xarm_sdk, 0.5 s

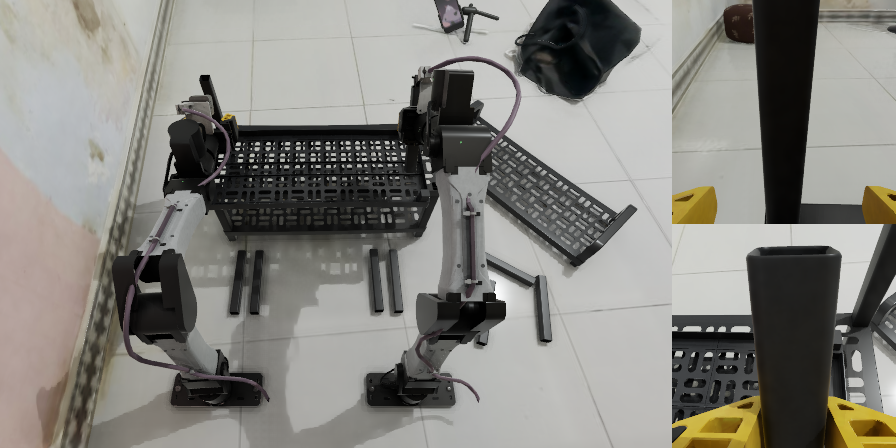R 447 -203 401, 81 8 -58, 7 -100 -5, 22. L 548 243 303, 99 2 -14, 2 -100 2, 62. Camera -117 -35 940, 51 -1 -86, 0 -100 2
right.set_servo_cartesian([446.8, -203.2, 401.3, -175.3, -54.7, 0.1])
right.set_gripper_position(202)
left.set_servo_cartesian([547.6, 243.4, 302.8, 170.6, -81.8, 10.6])
left.set_gripper_position(563)

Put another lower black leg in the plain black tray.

right.set_servo_cartesian([447.4, -197.3, 356.8, -180.7, -43.6, 2.0])
right.set_gripper_position(169)
left.set_servo_cartesian([590.0, 244.6, 318.1, 178.7, -85.0, 2.9])
left.set_gripper_position(565)
